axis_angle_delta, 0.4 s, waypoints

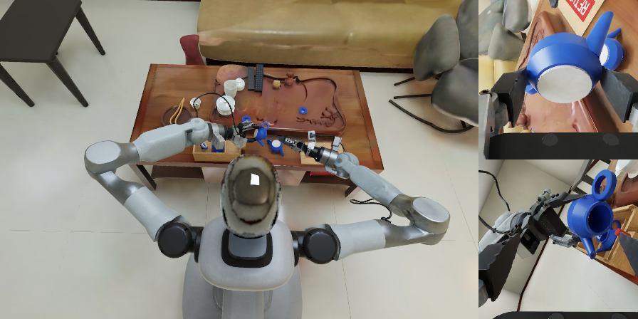R 462 -130 210, 37 93 2, 42 -15 -89, 85. L 503 -48 178, 29 -86 -42, -42 28 -87, 62. Camera -157 22 1176, 47 1 -88, 4 -100 1

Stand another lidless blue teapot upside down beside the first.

right position: -0.1 0.0 -0.2; rotation: -0.77 0.56 0.31 0.3; gripper: 8.5
left position: 0.5 -0.2 -2.6; rotation: 0.93 -0.31 -0.21 18.4; gripper: 5.0
